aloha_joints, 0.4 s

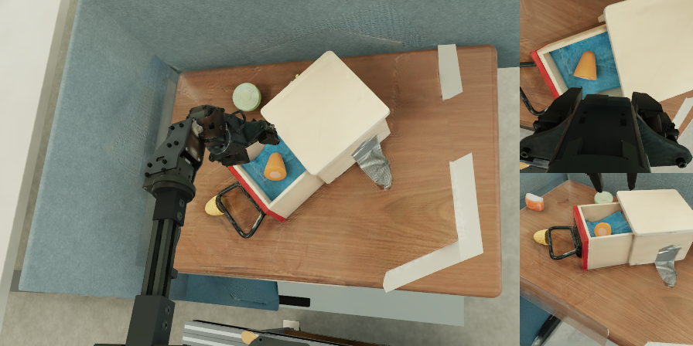R joints 9 7 7 -11 62 -17, 349 26 165, 16 -14 -98, 48 -85 20, 45. Camera 162 -243 784, 22 38 -90, 14 -92 -35
[0.155, 0.124, 0.120, -0.191, 1.089, -0.304, 0.92]

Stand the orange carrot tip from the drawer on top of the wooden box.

[0.213, 0.408, -0.073, -0.216, 1.359, -0.054, 0.90]
